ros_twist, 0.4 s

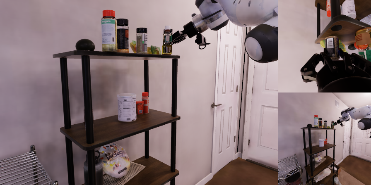R 806 -265 417, 81 35 -47, -39 92 0, 52. Camera 119 540 293, 75 -64 -15, -65 -76 -1

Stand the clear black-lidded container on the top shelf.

twist: {linear: {x: 0.005, y: 0.002, z: -0.028}, angular: {x: 0.00, y: 0.00, z: 0.00}}
gripper: {position: 0.012}
